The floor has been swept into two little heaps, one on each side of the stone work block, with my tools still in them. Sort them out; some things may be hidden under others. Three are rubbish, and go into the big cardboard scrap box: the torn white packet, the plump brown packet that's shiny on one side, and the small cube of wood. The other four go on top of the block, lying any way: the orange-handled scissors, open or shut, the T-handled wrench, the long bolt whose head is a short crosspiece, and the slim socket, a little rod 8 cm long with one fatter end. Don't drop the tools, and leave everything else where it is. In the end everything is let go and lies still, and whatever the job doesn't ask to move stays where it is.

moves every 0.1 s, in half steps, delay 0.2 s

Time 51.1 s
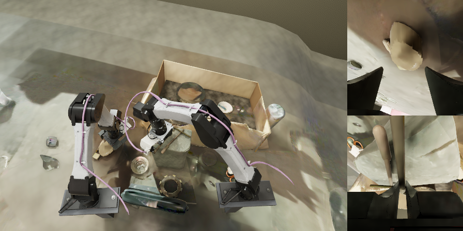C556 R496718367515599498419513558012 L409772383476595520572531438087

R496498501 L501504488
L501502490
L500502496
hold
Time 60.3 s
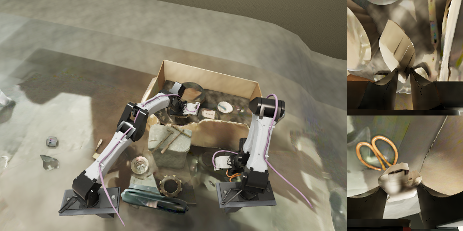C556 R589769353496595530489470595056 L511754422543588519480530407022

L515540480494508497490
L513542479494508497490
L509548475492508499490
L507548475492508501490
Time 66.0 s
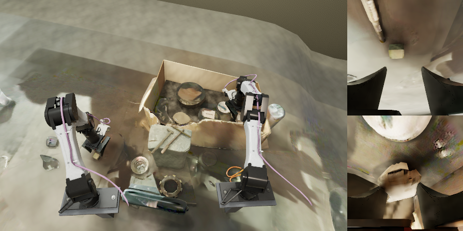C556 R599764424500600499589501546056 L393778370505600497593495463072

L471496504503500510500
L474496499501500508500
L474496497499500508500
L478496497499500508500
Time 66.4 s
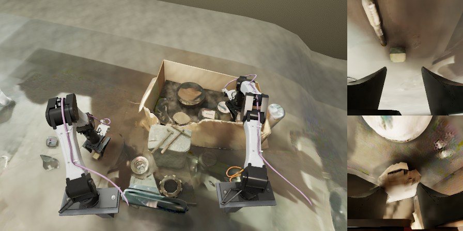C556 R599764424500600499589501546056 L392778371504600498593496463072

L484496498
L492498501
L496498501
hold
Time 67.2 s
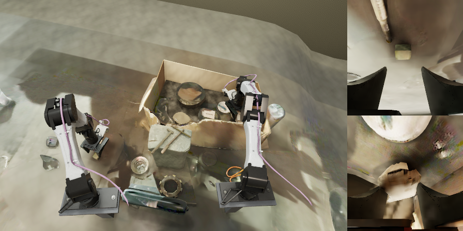C556 R599764424500600500589501546055 L389778370500600497593499463072

R500500500500498500513 L498548500498502498492
L503558490494502497500
R500476498 L505554489
R500450498 L505548493
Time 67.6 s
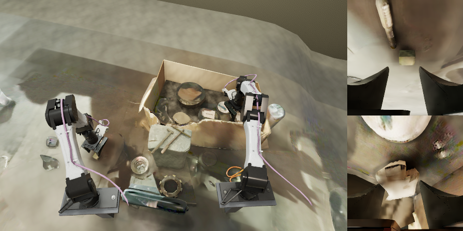C556 R599764424500600500589500546070 L388783372499600499593500463061

R500424500 L505540495
R501398506504500500500 L505534493
R503358506508510499500 L505528491
R504334499510518499500 L505522491
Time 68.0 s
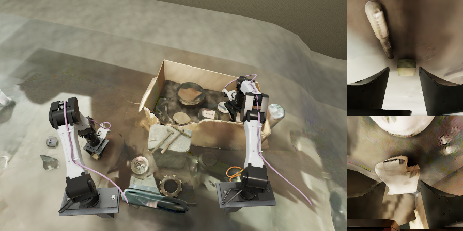C556 R599761421499600495589503546070 L388789372499600499593500462061

R504328470508532499500 L505518493498500498460
R505334446506542501500 L505516493498500498460
R502350416504554502500 L505514493498500498460
R509362398504562502500 L505512491498500498466
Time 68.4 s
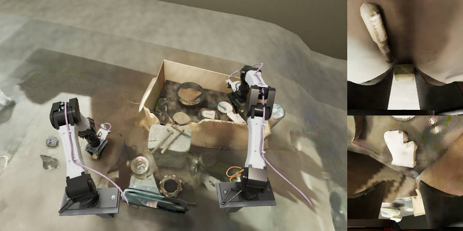C556 R598737419499600499593501537070 L388790372499600499593500462035

R511378382504570502500 L505510491498500498466
R507388378506574503500 L505510491496500498466
R502408367506578503494 L505508491
R499426361506580503494 L505508493
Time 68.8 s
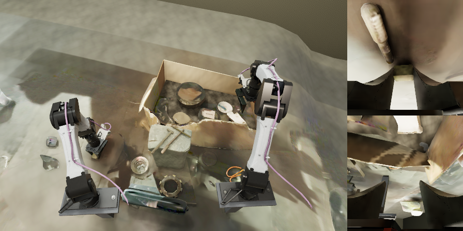C556 R599717400499600497600501507070 L388790372499600499593500462035

R498460353503582504494 L505482489
R495486348503582506500 L508456487
R492528354503582508500 L507420489
R487558361501582508500 L502388498
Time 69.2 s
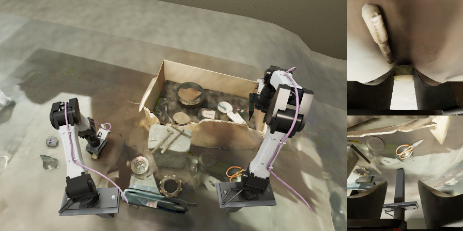C556 R601709377499600499595500469062 L388789371500600498593500462035

R483590381501578508500 L498384514
R479608395499576510500 L498394514506500501490
R478622417499572510494 L502434498
R477628429497568512494 L505466489
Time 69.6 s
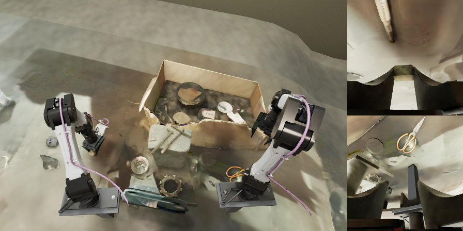C556 R601724358499600502575502434062 L388773372499600499593500462035

R475640440494562513495 L508484485
R468648437492558515500 L508486485
R467646445492546513500 L508486487
R466642451492536513500 L505488495
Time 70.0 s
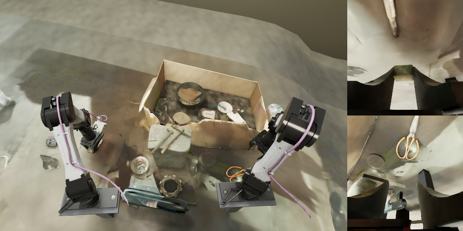C556 R602748352500600506551505414055 L388771372500600499593500462035

R469640460492524513500 L502490502
R468636464493516511500 L500494502
R477610477495512509500
R491584495500508504500
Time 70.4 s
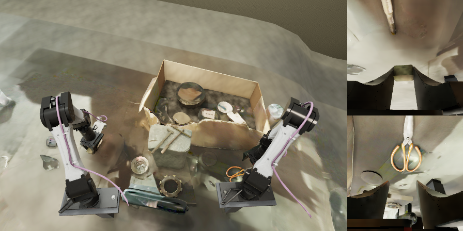C556 R598774346496600502540503408055 L388769371500600499593500462035

R496542501504506502500
R496514500504506502500
R494498497501504504500
R494496497
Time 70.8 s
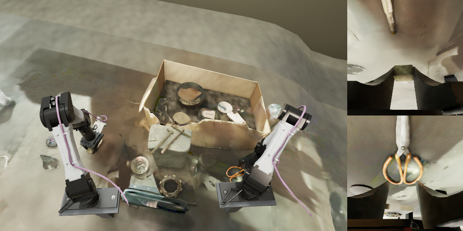C556 R598785346496600502538503408055 L388769371500600498593500462035

R492496497
R491496493
R491496491
R493496491
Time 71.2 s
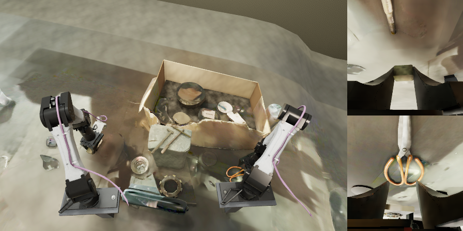C556 R598785347496600503538504408055 L388769371500600498593500462035

R493496491
R493496493
R499498496
hold
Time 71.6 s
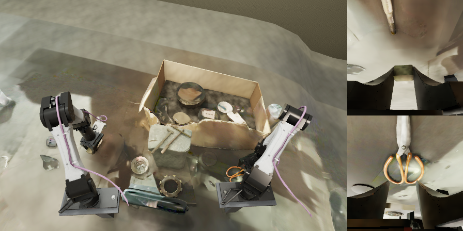C556 R597785346494600502537504407055 L388769371500600498593500462035

hold
hold
hold
R498522502502500500488 L521466513502502498490
R494546499504498500488 L539432525506504499490
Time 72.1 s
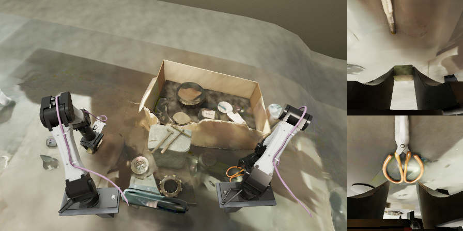C556 R597785345494600502536504407055 L388769371500600498593500462035

R492562499502498500493 L564400550512506498490
R494564501 L590388572517510496490
R500548512 L611394576519510492490
R504538517 L615402583521508491490
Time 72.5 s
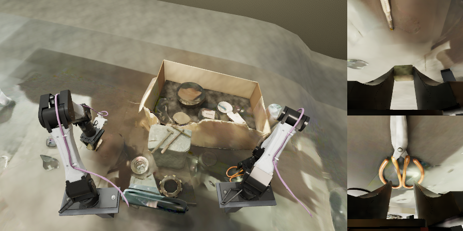C556 R595792344493600502536504407044 L395755374500600500591500458035

R504528515 L617404593523508491490
R503524510 L621404600525508491490
R501518510502500500460 L626406602528510489490
R501516510502500500460 L631410599528510489490
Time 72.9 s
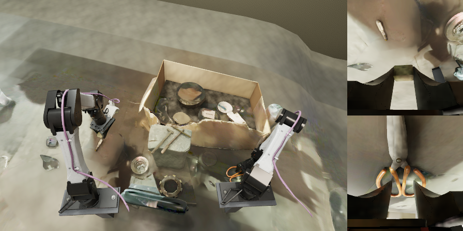C556 R596796345494600503536505407044 L413740385503600508586501450035

R503516510502500498478 L633414599526510489490
R503514508502500498479 L637418598526510489490
R503512508502500498479 L641428600528510489490
R503512508502498498479 L643444595523510491490
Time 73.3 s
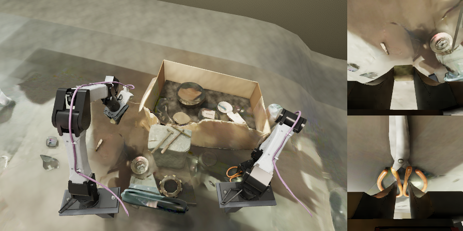C556 R596796345493600503536505407022 L432725399508598519581505442035

R503510508 L646470591519510492490
R503508508 L646496587515510496490
R501482504 L643528584512508498490
R500456502 L641546584512508498490
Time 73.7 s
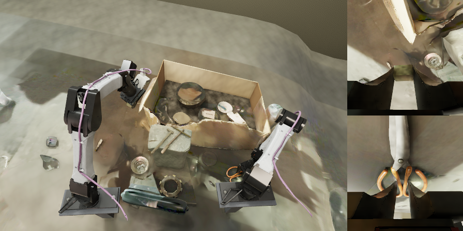C556 R596796345493600503536505407022 L455714415516593532576510436035

R503422506 L626584574512506500490
R510398517505498495490 L611612566512504501490
R515400524507498495490 L584646551508502503490
R513412522507498495490 L566664538506498503490
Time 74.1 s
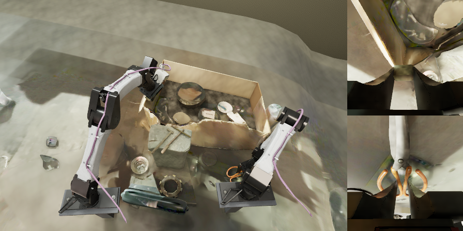C556 R595786344492600502536505407022 L476722427520590538571513431035

R508446515504498497490 L539666523
R505474509 L527660513
R503492506 L519628506
R503494506 L518602504
